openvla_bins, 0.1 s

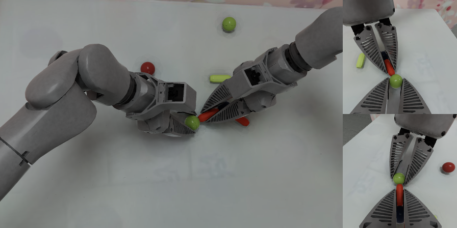R 87 1 806, -56 41 72, -41 -89 19, 16. L 41 19 801, 50 25 83, -7 97 -25, 33. Camera 799, 9 -24 -97

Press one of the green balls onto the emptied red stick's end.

128 128 128 128 128 128 0 128 128 128 128 128 128 0
